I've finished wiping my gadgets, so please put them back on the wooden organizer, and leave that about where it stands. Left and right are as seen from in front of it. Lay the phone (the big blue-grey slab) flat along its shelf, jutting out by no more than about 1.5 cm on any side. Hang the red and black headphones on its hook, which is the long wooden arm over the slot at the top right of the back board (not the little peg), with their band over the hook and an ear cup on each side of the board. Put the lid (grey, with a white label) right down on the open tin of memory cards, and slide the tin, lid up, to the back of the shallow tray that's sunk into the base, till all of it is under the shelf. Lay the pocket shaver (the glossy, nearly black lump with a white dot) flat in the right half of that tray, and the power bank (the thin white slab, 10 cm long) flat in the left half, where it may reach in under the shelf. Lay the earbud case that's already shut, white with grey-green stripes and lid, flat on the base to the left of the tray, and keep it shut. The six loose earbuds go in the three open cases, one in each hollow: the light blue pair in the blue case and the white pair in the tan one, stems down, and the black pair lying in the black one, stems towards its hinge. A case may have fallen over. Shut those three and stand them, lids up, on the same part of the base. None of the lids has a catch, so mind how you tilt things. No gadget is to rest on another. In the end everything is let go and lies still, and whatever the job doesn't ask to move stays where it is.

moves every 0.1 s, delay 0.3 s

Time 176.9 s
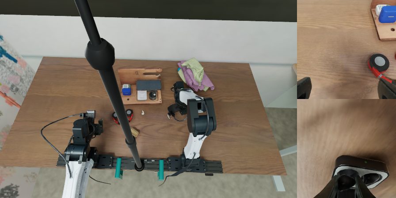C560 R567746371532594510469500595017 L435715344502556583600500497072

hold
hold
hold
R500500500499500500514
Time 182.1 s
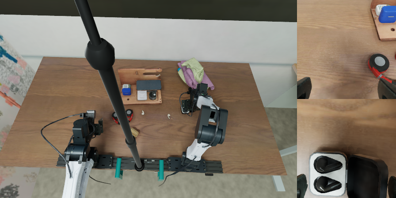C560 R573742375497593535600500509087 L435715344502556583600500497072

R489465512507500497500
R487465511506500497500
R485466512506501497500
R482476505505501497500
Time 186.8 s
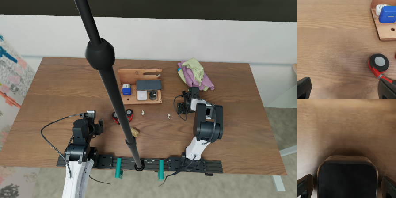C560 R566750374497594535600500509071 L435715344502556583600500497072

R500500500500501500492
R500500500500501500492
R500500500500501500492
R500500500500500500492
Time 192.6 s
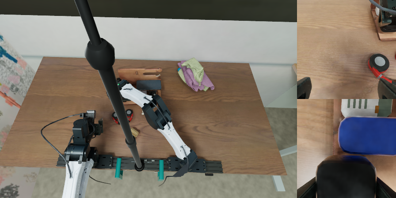C560 R466740391495593538600503505051 L435715344502556583600500497072

R509516500497501496500
R509516500497501496500
R508516500497501497500
R508515500497501497500
R507510500498501498500
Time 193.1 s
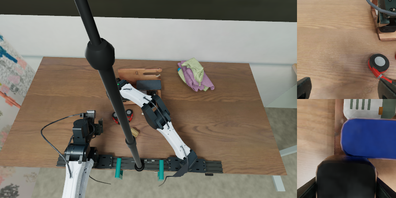C560 R466741391495593537600503506051 L435715344502556583600500497072

R504505499
R501502498
R501502498
R501502498
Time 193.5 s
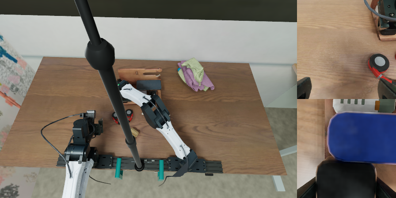C560 R467745392498594535600501505051 L435715344502556583600500497072

R501502498
R501502498
R501502498
R501501498
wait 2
R499498500
R498498501
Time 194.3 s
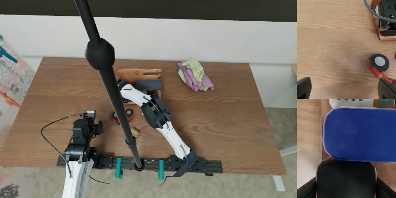C560 R468746391498594535600500505051 L435715344502556583600500497072

R498497501500500500514
R498497501500499500507
R498497501
R498497501
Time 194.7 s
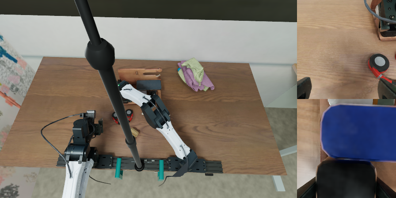C560 R468746391499594534600500505054 L435715344502556583600500497072

R498497501
R498497501
R498498501
R491481493501498502500
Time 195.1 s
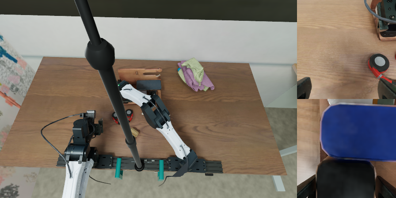C560 R468746391499594534600500505059 L435715344502556583600500497072

R484464485503497504500
R486457486503498504507
R487449488504499505507
R513439498501500502500
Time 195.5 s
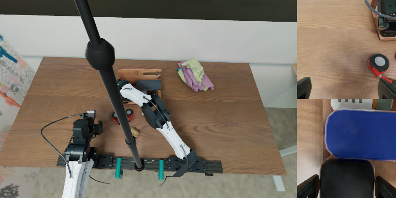C560 R468744391499594534600499506059 L435715344502556583600500497072

R539434503498500497500
R561448496491497493495
R572466488486493490495
R574483477481490490493
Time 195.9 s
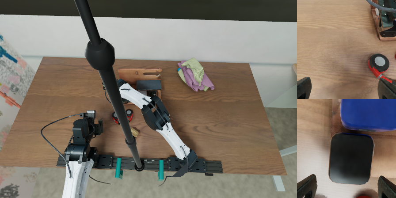C560 R469736385503596529599494509065 L435715344502556583600500497072

R572495469478488491495
R569501468476487494495
R570501468475487496500
R570501471473488500494
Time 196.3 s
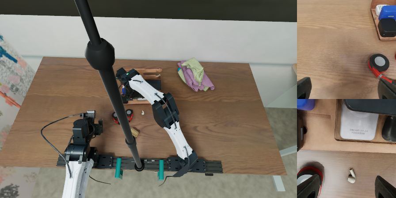C560 R494727381515598514597483514058 L435715344502556583600500497072

R569501471472488502495
R565507478469488507492
R560513484467488510494
R540521490477491510500
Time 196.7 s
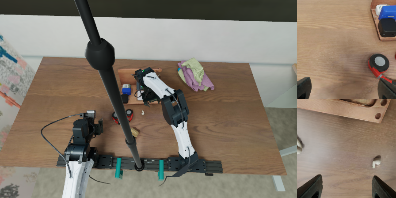C560 R522730371524595482594482530050 L435715344502556583600500497072

R520532493487494508500
R504522492494496506500
R498512488494498504500
R497508489495500503500
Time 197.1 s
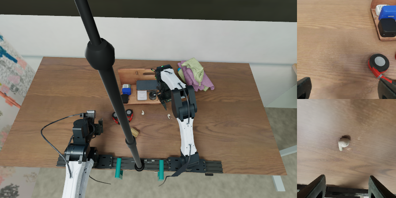C560 R540733368521590462593495537045 L435715344502556583600500497072

R496508490495500503500
R496507489495501502500
R497507490496501502500
R498506492497501502500
